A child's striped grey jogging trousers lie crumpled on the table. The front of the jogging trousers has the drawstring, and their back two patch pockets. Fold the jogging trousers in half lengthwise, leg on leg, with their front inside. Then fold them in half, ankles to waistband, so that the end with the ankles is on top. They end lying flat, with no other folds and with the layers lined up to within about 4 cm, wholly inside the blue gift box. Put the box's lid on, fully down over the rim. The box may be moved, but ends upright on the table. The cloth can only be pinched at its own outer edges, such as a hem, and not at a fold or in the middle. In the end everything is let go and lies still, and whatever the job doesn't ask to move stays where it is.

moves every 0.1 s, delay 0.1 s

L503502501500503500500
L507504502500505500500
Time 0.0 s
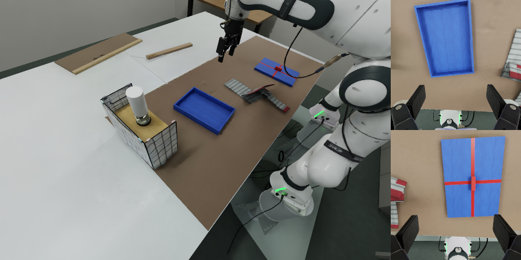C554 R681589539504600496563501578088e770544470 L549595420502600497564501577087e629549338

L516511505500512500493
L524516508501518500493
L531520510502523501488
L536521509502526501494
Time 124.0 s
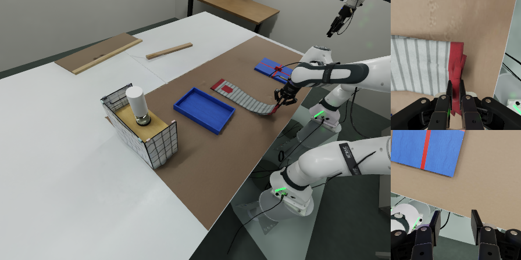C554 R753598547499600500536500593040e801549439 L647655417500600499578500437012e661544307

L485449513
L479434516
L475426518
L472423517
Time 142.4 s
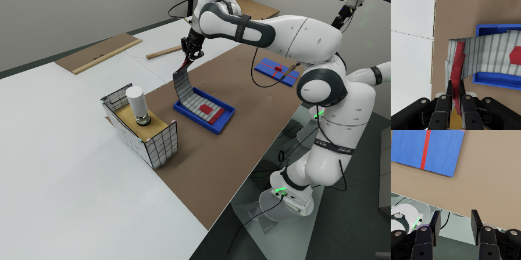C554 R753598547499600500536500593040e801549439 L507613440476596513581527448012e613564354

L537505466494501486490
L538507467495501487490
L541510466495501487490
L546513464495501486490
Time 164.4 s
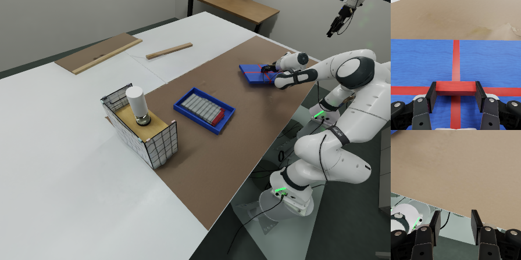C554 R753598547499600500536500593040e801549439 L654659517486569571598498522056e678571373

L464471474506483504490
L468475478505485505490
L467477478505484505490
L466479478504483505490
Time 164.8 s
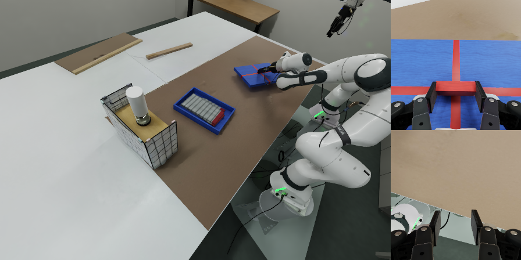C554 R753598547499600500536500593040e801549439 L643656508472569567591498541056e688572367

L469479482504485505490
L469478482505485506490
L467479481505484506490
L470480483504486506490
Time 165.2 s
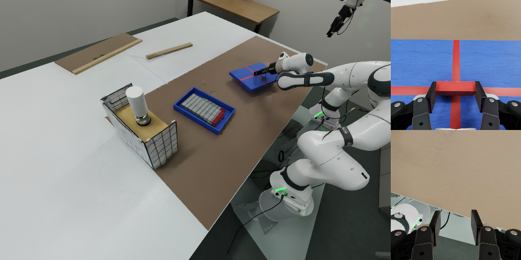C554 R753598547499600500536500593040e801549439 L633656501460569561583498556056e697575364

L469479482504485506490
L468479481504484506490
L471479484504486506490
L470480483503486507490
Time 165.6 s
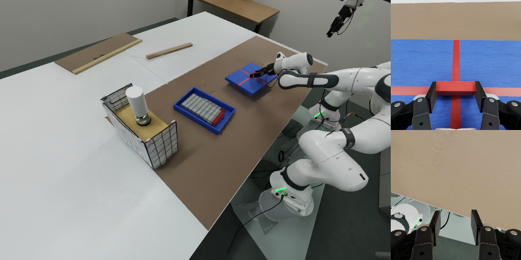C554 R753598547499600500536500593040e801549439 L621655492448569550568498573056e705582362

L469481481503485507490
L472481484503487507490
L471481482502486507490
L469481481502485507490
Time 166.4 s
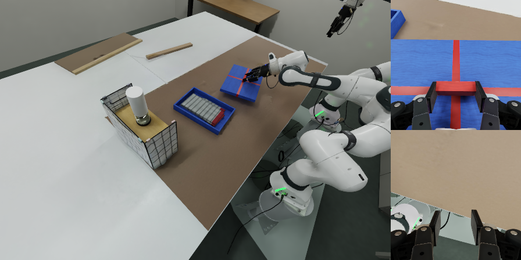C554 R753598547499600500536500593040e801549439 L602654475432568526534499594056e713596363

L469483483500487506490
L467484482500486506490
L469484485500488506490
L468484485499488506490
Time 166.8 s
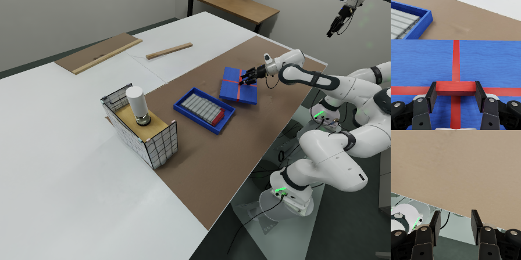C554 R753598547499600500536500593040e801549439 L594653467428568514518499598056e713600364

L467485484499487506490
L470485488499488505490
L469485488499488505490
L467486487499487505490
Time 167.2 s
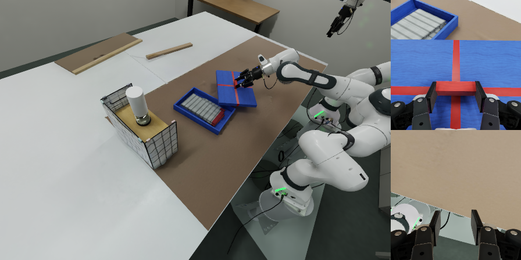C554 R753598547499600500536500593040e801549439 L585653457426568499498499600056e712603368

L470486490498488505490
L468486489498488505490
L467486488498487504490
L470486490498489504490
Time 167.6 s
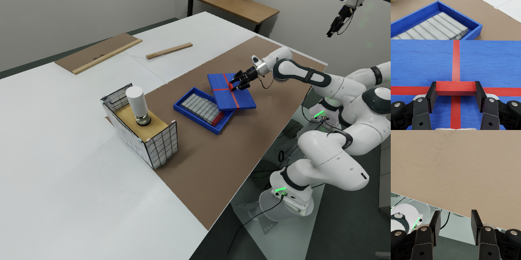C554 R753598547499600500536500593040e801549439 L575653447428567483477500597056e708606374

L468486489498488504490
L466487487498487504490
L469487490498489504490
L466487488498488503490
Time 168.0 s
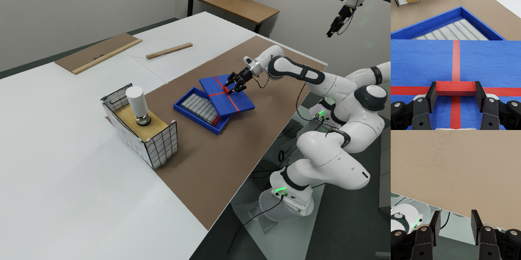C554 R753598547499600500536500593040e801549439 L566654438432567469458500591056e702608379

L465487487498487503490
L468487490497489503490
L465487489497488503490
L464488487497487503490
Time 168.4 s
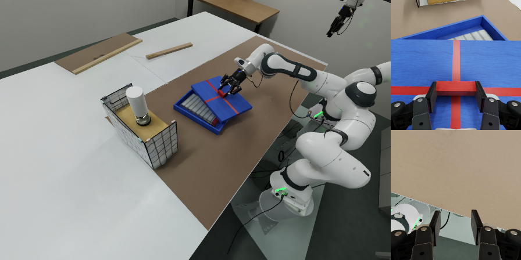C554 R753598547499600500536500593040e801549439 L559654430438567458444500583056e695609384

L466488490497489503490
L464488488497488502490
L463488487498487502490e458494517
L465488489498489502490
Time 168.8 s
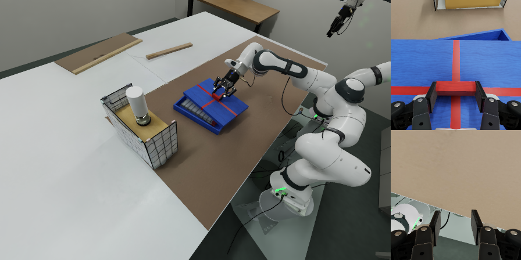C554 R753598547499600500536500593040e801549439 L549654420449566445427500568056e684610390

L466490492498491502490
L471492495498493501490
L475494499498495501490
L478495501497497501490
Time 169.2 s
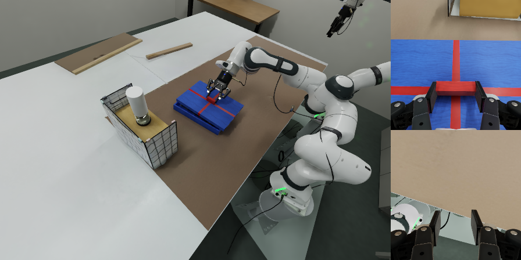C554 R753598547499600500536500593040e801549439 L542654413458566438417499556056e675610393

L482494505497499501490
L485497509497502501490
L488499511498504501490
L489501512498505501490
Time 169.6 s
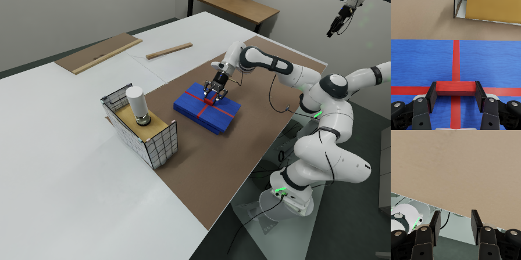C554 R753598547499600500536500593040e801549439 L540655411461566435414499551056e671610395

L490502512498505500490e493493500
L489503511498505500490e492493500
L488502511498506500490
L488499512498506500490
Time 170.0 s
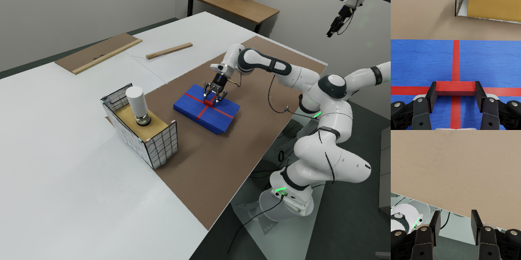C554 R753598547499600500536500593040e801549439 L540658411462565434413500550056e670611395

L488495513499507500490
L488493514499507501490
L488493514499507501490
L488493513499507501490
L488493513499507500490
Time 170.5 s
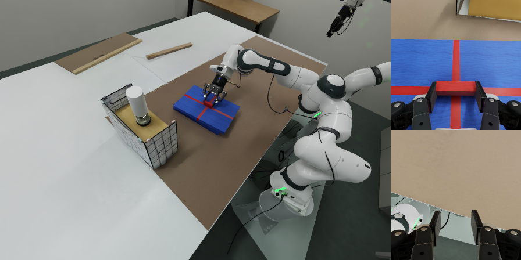C554 R753598547499600500536500593040e801549439 L540658411462565434413500550056e670611395

L489494512499507500490
L492497509500505499490
L495498505501503498490
L498500502501502498490
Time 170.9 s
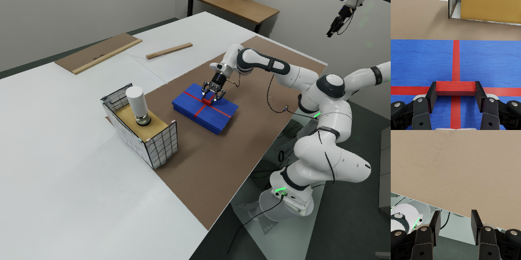C554 R753598547499600500536500593040e801549439 L537657414458563435415499553056e669611395

L500500501
hold
L502501499
L502501499
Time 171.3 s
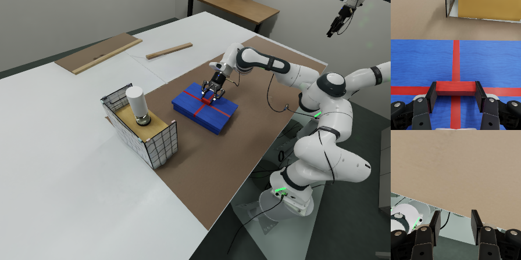C554 R753598547499600500536500593040e801549439 L537657415458565436416500555056e668609395

L501501498
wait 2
L501499498
L501499498
hold
L501500499
hold
L501500500
L501501501
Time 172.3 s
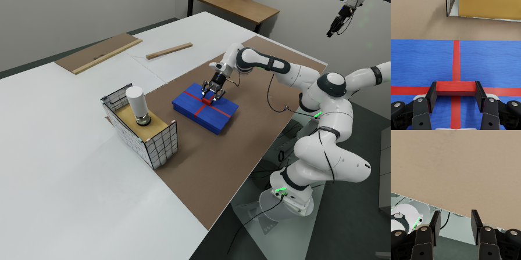C554 R753598547499600500536500593040e801549439 L537657414459565436416501555056e668609395

L501502501
L500506501
L500510500
L499513500
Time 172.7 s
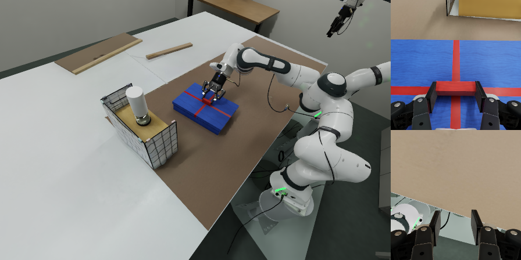C554 R753598547499600500536500593040e801549439 L538658415459565436416501555056e669609395

L498514500
L498513501
L499515501e497503501
L499517501e497502501
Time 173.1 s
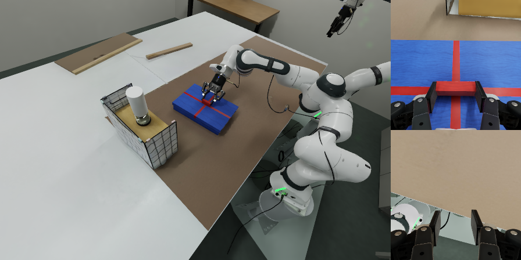C554 R753598547499600500536500593040e801549439 L537660415458564436417500555056e669610395

L500517501
L500512501
L499506501
L499504500
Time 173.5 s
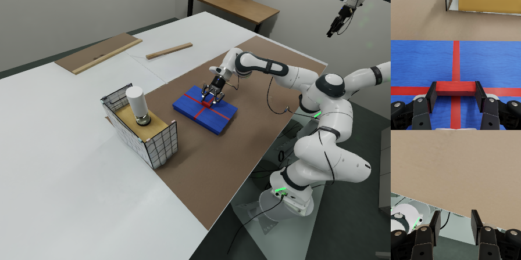C554 R753598547499600500536500593040e801549439 L538663415458564436417501555056e669610395

L499504500
L499504500
L499503500
L499503500
L499503500
L499503500
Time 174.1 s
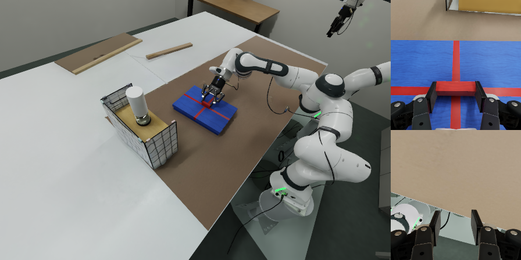C554 R753598547499600500536500593040e801549439 L538663415458564436416500555056e669610395

L499502500
L499501500
L499501500
hold
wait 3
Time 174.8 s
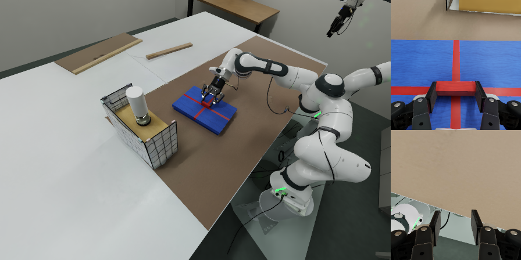C554 R753598547499600500536500593040e801549439 L537664415458564436416500555056e669610395

hold
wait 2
L500501501500499499519
L500501501500499499519
L501501501500499499519
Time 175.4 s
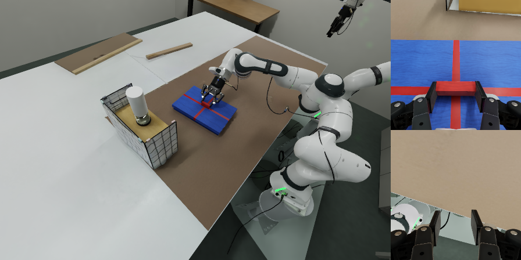C554 R753598547499600500536500593040e801549439 L537664415458564436416500555058e668611395

L502501501500499500515
L503498501
L504497501
L504497500
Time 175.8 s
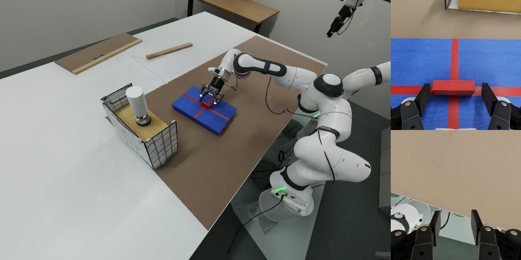C554 R753598547499600500536500593040e801549439 L536665415458564435416500554075e667611395

L503497499
L502497498
L502497498
L501497499
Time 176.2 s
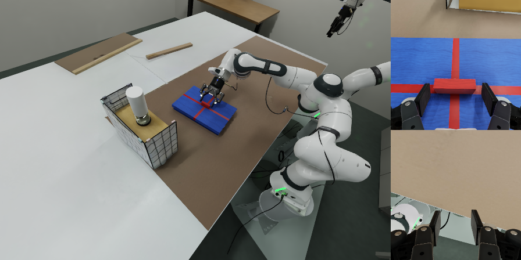C554 R753598547499600500536500593040e801549439 L537665415459564435416500554075e667611395

L501498499
L502496501
L503494502
L506486508
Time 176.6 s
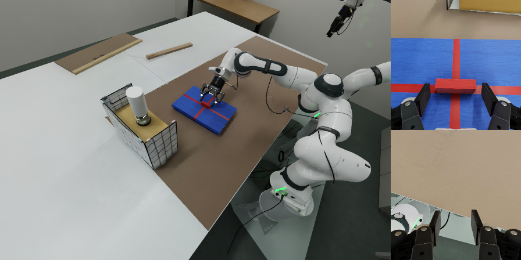C554 R753598547499600500536500593040e801549439 L537663415459564435416500554075e668610395

L509478514
L512468520
L513461523
L514452525
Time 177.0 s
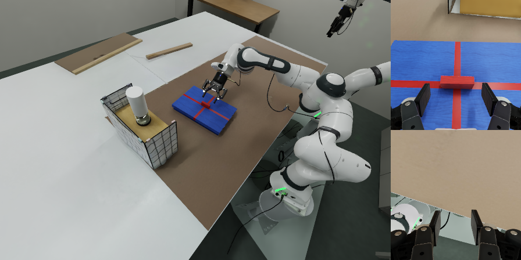C554 R753598547499600500536500593040e801549439 L541655420458563435416500554075e668608395

L514445525
L513441526
L512439526
L506458520e482477496
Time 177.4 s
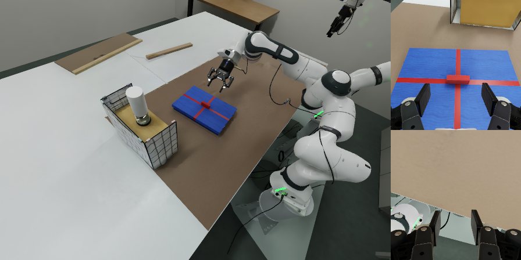C554 R753598547499600500536500593040e801549439 L546640425458563435415499553075e668604394

L500478513e484484498
L497495508
L497504506
L498508506
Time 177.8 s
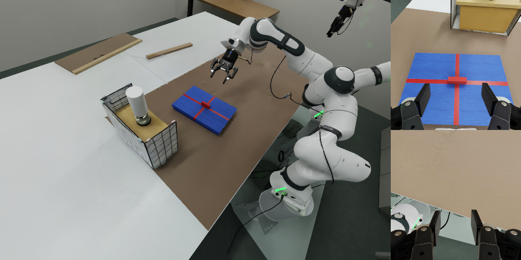C554 R753598547499600500536500593040e801549439 L547630428459564435415499553075e665599393

L499507506
L499505505
L499502503
hold
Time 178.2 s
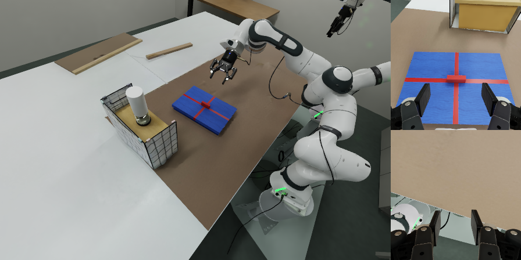C554 R753598547499600500536500593040e801549439 L547632429458563435416500554075e664599393

hold
hold
hold
hold
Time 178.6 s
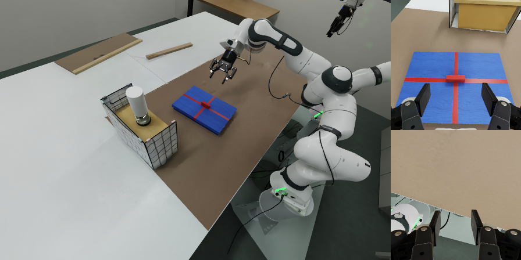C554 R753598547499600500536500593040e801549439 L546632429459564435416500554075e663598393

hold
hold
hold
hold
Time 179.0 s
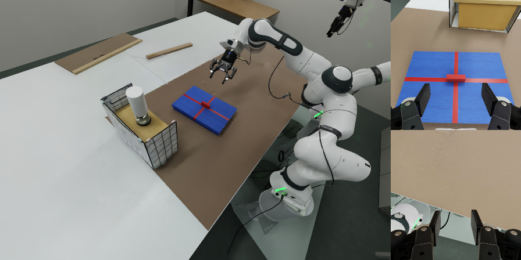C554 R753598547499600500536500593040e801549439 L547632430459564435416500554075e663598393

hold
hold
hold
hold
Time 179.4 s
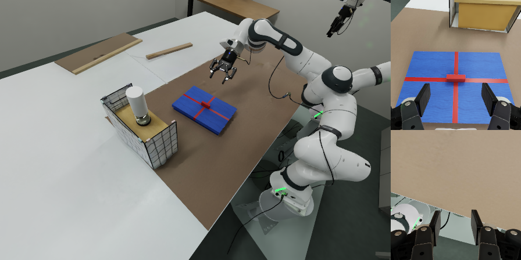C554 R753598547499600500536500593040e801549439 L547632430459564435416500554075e663598393

hold
hold
hold
hold
